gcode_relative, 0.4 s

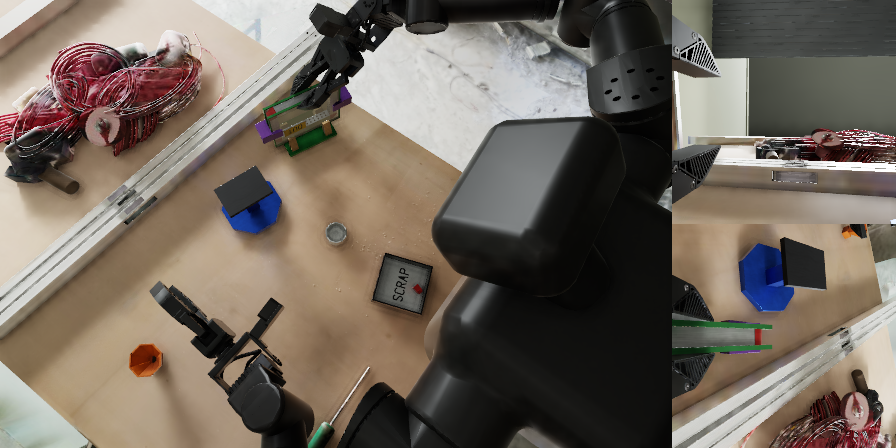R 516 -173 142, 30 68 -67, 91 -41 0, 28. L 458 308 147, 100 -4 3, 3 1 -100, 62. Camera 137 185 964, 17 -22 -96, -79 -62 0

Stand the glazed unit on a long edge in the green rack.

T1 G91 G1 X0.0 Y0.0 Z-5.3 A0.0 B0.0 C0.0 S0.0
T2 G91 G1 X0.0 Y0.0 Z0.0 A0.0 B0.0 C0.0 S63.5
